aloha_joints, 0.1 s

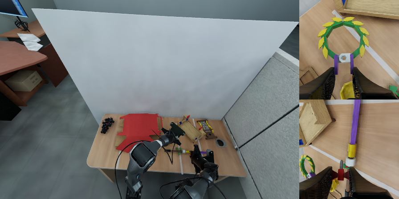R joints -51 55 -19 46 48 3, 198 -202 94, 63 11 -77, -76 -10 -64, 25. L joints -44 98 -56 26 25 -23, 328 -76 73, 49 -18 -85, -59 -79 -17, 27. Camera -120 79 924, 69 3 -72, 8 -100 3
[-0.765, 1.713, -0.971, 0.458, 0.445, -0.406, 0.27, -0.884, 0.956, -0.327, 0.811, 0.837, 0.057, 0.25]

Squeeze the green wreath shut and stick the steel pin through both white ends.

[-0.678, 1.646, -0.934, 0.123, 0.394, 0.165, 0.14, -0.829, 0.950, -0.341, 0.863, 0.922, 0.225, 0.12]
